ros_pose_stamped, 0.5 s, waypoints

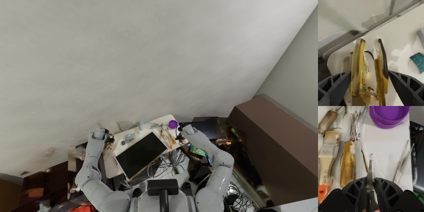R 567 -196 51, 34 16 -93, 43 -90 0, 14. L 556 466 52, 34 -1 -94, -14 -99 -4, 59. Camera -69 16 1169, 69 -2 -72, -3 -100 0
right_pose: {position: {x: 0.5672, y: -0.1956, z: 0.0514}, orientation: {x: -0.957, y: -0.215, z: -0.187, w: 0.042}}
right_gripper: {position: 0.0144}
left_pose: {position: {x: 0.5557, y: 0.4656, z: 0.0525}, orientation: {x: -0.983, y: 0.073, z: -0.171, w: 0.007}}
left_gripper: {position: 0.0591}

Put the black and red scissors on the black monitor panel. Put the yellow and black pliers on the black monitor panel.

right_pose: {position: {x: 0.5322, y: -0.0531, z: 0.0690}, orientation: {x: -0.936, y: -0.296, z: -0.182, w: 0.059}}
right_gripper: {position: 0.0000}
left_pose: {position: {x: 0.4603, y: 0.3898, z: 0.0722}, orientation: {x: -0.971, y: -0.163, z: -0.168, w: 0.048}}
left_gripper: {position: 0.0184}
